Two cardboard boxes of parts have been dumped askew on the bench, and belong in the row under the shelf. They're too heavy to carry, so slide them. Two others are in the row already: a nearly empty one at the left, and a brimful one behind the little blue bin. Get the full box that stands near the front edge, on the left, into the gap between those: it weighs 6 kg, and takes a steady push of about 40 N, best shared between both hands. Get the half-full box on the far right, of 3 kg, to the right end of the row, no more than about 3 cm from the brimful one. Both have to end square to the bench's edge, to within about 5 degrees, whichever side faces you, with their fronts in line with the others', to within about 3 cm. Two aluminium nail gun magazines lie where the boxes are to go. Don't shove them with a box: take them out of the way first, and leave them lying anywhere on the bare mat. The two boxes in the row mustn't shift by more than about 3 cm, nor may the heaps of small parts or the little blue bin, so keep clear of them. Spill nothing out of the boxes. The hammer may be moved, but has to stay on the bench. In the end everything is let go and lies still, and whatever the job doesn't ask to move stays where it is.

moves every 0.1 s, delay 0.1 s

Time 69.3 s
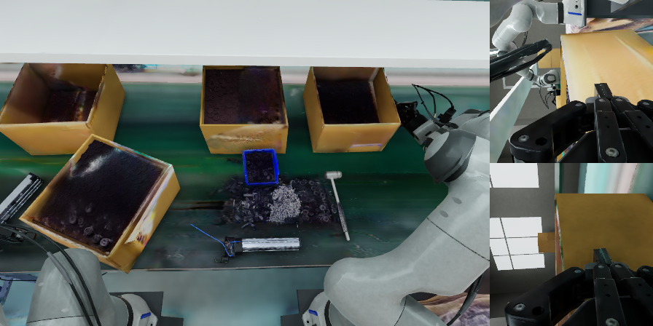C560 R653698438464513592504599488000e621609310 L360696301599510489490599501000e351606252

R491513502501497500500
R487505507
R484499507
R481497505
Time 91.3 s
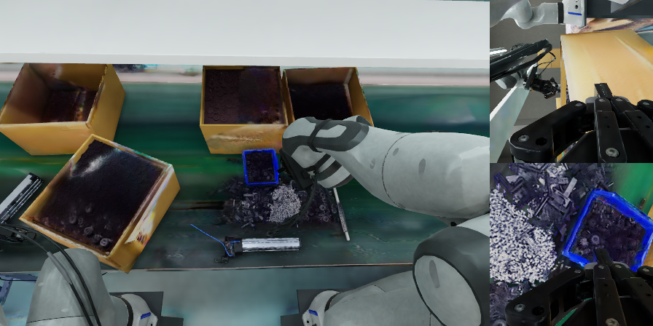C560 R534699356454588516451461578000e574564262 L360696301599510489490599501000e351606252

R472506481502492507500
R472505482502492507500
R472506481502493507500
R472505482503493507500
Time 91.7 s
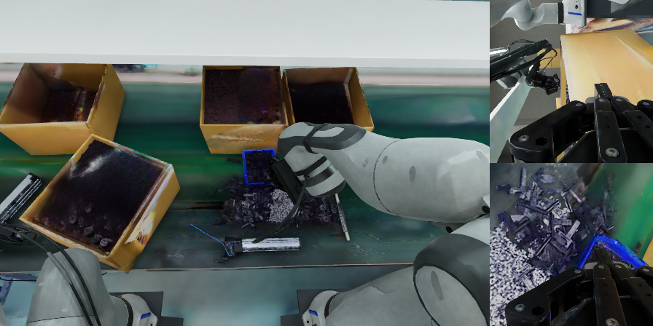C560 R523700347443582511447453571000e573564262 L360696301599510489490599501000e351606252

R472505482503493507500
R471504482503493507500
R471504483503493507500
R471504482504494507500
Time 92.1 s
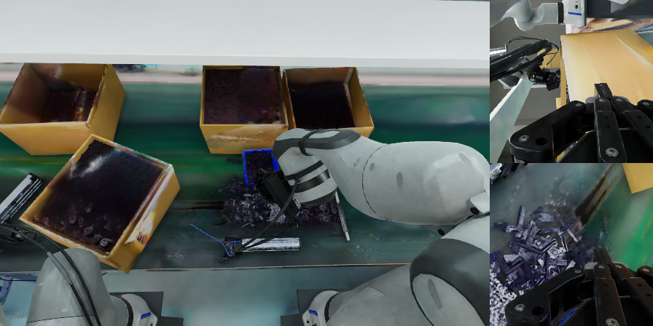C560 R511702339434575508445445563000e571564262 L360696301599510489490599501000e351606252

R471503482504494507500
R471502482504494507500
R471501483504494507500
R471501483504494506500
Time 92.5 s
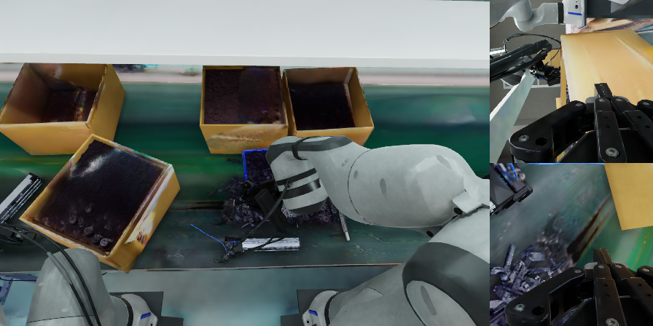C560 R499702330425566505446435554000e569564264 L360696301599510489490599501000e351606252

R471501481504494506500
R470501481504495506500
R471501482504495506500
R471500482505495506500
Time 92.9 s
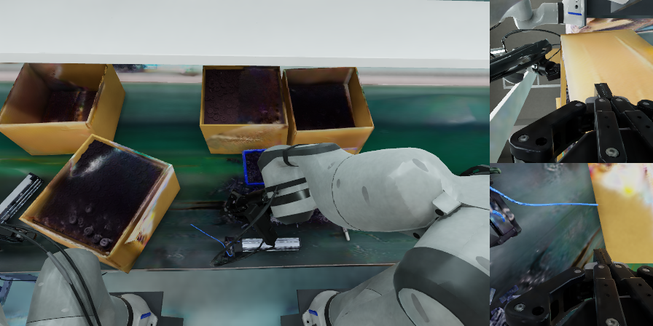C560 R487702321419559502448427545000e566565265 L360696301599510489490599501000e351606252

R471499483505495506500
R471499482505496506500
R471499482504496506500
R470498482504496506500
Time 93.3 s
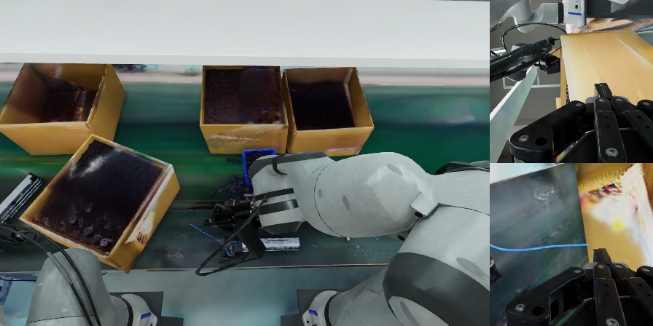C560 R475701313414551500453420536000e562566266 L360696301599510489490599501000e351606252

R470499482504496506500
R470499482505496505500
R471499482505496505500
R470497483504497505500
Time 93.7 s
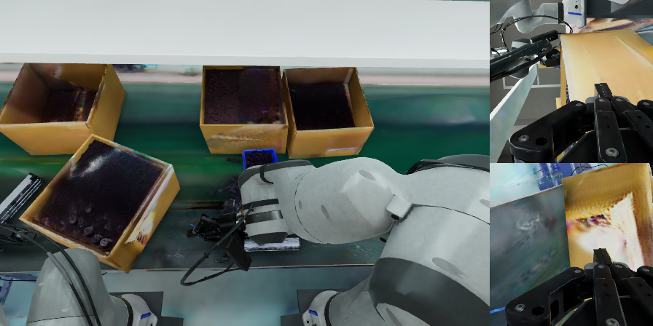C560 R463700304410544498458414528000e557567268 L360696301599510489490599501000e351606252

R470498483504497505500
R470498482504497505500
R470498482504497505500
R470498483504497505500
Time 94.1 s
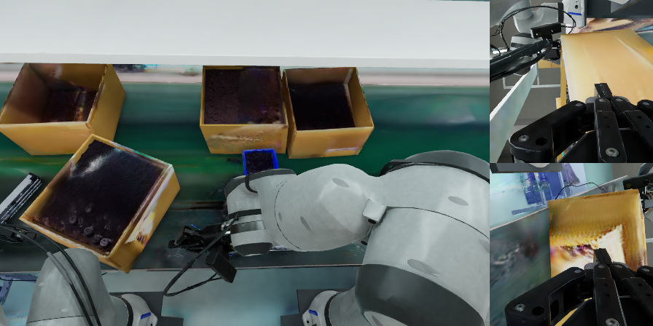C560 R451698296407536496464409520000e552568269 L360696301599510489490599501000e351606252

R469498484503497505500
R468498484503498505500
R469498484503498505500
R469499484503498504500
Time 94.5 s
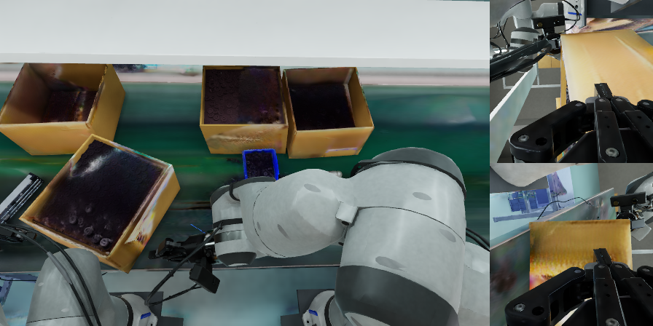C560 R439697288405529494470406514000e546571271 L360696301599510489490599501000e351606252

R468499486503498504500
R467499488502498504500
R466499487502497505500
R466499490502498504500
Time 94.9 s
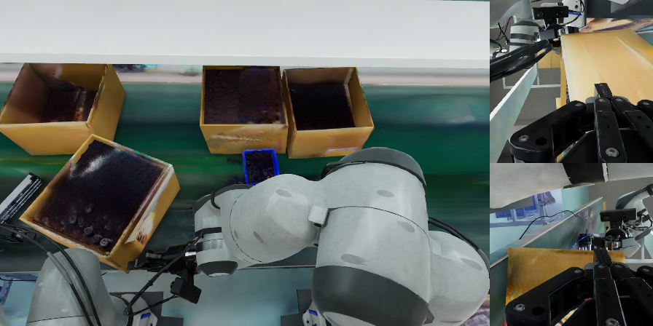C560 R426695281403523491476403510000e539574273 L360696301599510489490599501000e351606252

R469501492500498504500
R479501495
R484501498500499502500
R485500498
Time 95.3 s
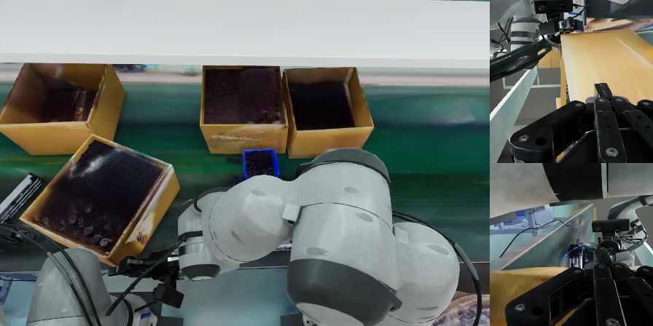C560 R417695279402519489480402509000e534578275 L360696301599510489490599501000e351606252

R483501497500499501500
R486502498500499501500
R490502499
R492501499e497506508
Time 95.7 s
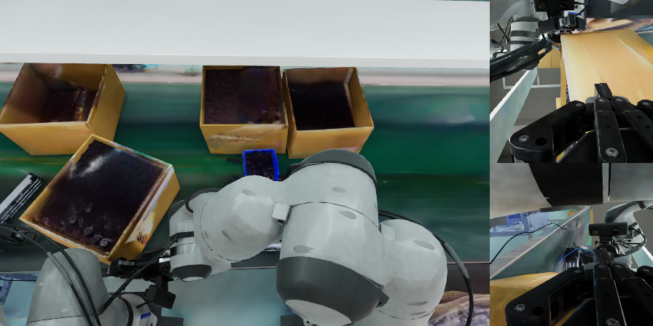C560 R411695278402517488482402509000e531580276 L360696301599510489490599501000e351606252

R492501499499499501500e497506508
R491501501
R492502500
R492501499
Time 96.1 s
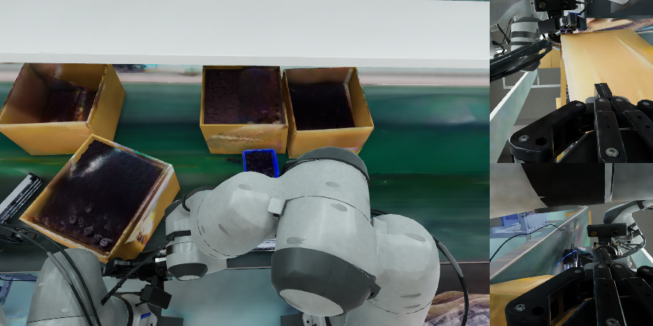C560 R408695278402516488483402509000e530582278 L360696301599510489490599501000e351606252

R495501500
R497502500
R499502499
R499502499
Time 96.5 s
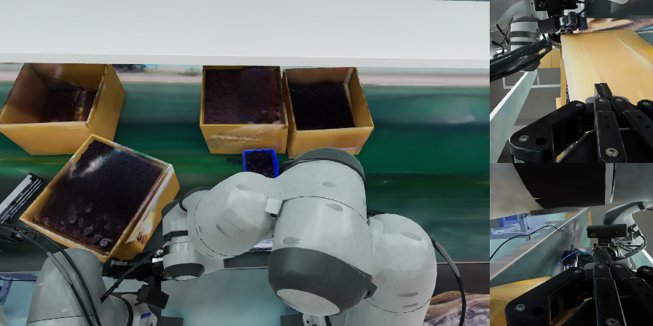C560 R407695278402516488483402509000e529582278 L360696301599510489490599501000e351606252

hold
hold
hold
hold
hold
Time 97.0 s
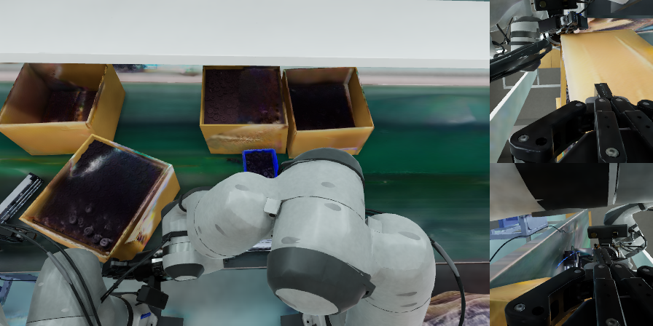C560 R407695277402516488482402509000e529582278 L360696301599510489490599501000e351606252

hold
R501500504 L501500504
R502500507 L503500509
R502500510 L504500512
R501500510 L504500512
R501499511 L505499511
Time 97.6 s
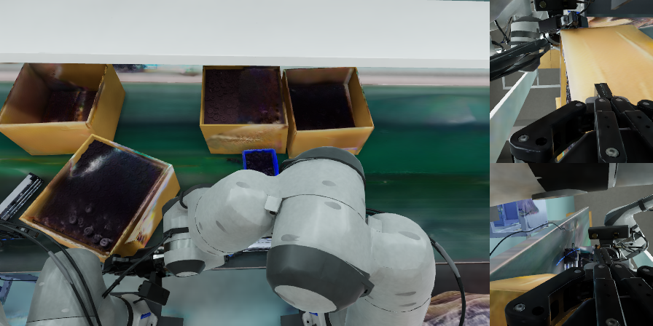C560 R408695281402516488482402509000e529583279 L361696305599511488489599502000e351606254

R502498512 L507497511
R504496513 L508495512
R506495515 L508493513
R508495517501503501500 L509492514500497499500
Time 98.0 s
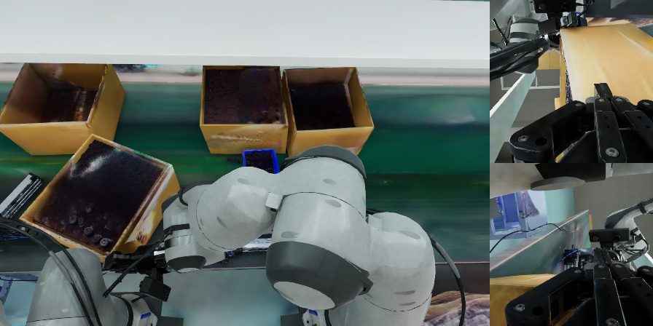C560 R408695281402517485482402509000e530582279 L362696305599512487488599501001e351606254

R508495519501504501500 L508492515500497498500
R508496519501504501500 L509493516501496498500
R509496520501504500500e508497505 L509494517501497498500
R511496520501504500500 L509494518501496498500
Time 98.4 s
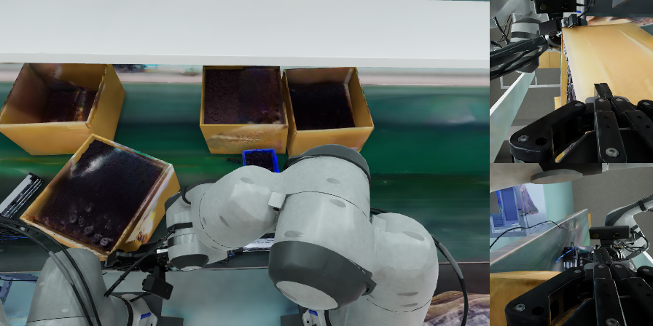C560 R410694283402516486483402509000e531582279 L362695305599511489489599500001e352605254

R511498523501504500500e508497505 L510494520501496498500e502497503
R512497524501504500500e510497506 L511495519501496499500
R511498524501504500500 L511496519501496499500e502497503
R513497528502505501500e509497507 L512496520501496499500
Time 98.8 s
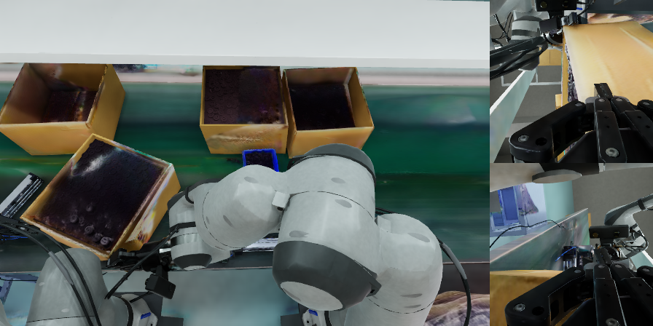C560 R411694283402516487483402508000e532581279 L362694306599512491488599500001e352604254

R514497527501505501500e510497508 L511496521501497498500
R511498527501506500500e508498507 L507497521500497499500
R512498528501506500500 L508498521500496499500
R515497537502507501500e511496508 L507497523501496499500
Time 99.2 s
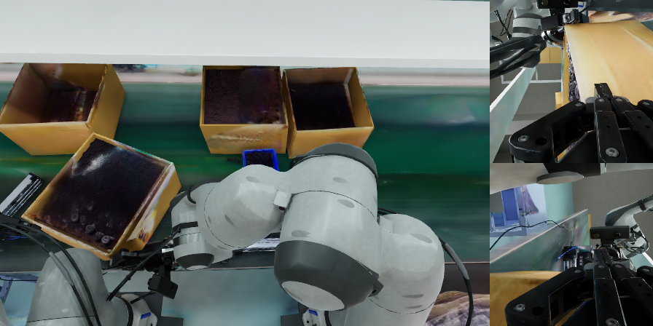C560 R413695284402516488483402508000e532581279 L363694306599511491489599500001e352603254

R516496531502506501500e512496509 L507498523501495499500
R510498526501505500500 L506499518501496500500
R510497529502506500500e508498506 L506499519501495500500
R512497529502506500500e509498507 L508499519501496500500
